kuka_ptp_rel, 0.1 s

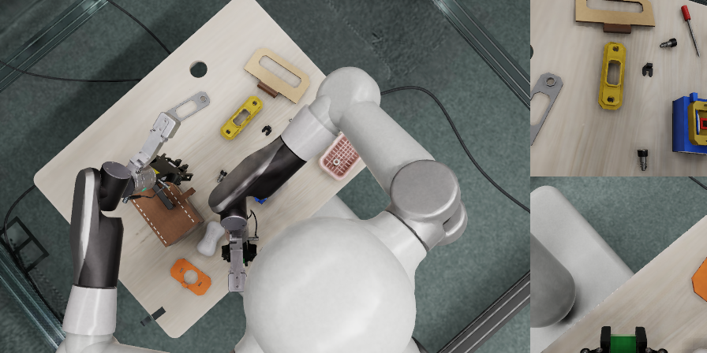R joints 55 11 -106 -90 11 20 48, 125 118 64, -41 36 -84, 64 76 1, 21. L joints -59 38 72 -89 -25 53 -58, 395 60 190, -9 -46 -89, -96 -19 20, 14. Camera 182 -22 1421, 5 -4 -100, -67 -74 0

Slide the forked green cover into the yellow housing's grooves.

R: PTP_REL {A1 0.53, A2 0.63, A3 0.08, A4 -0.43, A5 -0.71, A6 -1.14, A7 1.33}
R: GRIP(0.0)
L: GRIP(13.7)
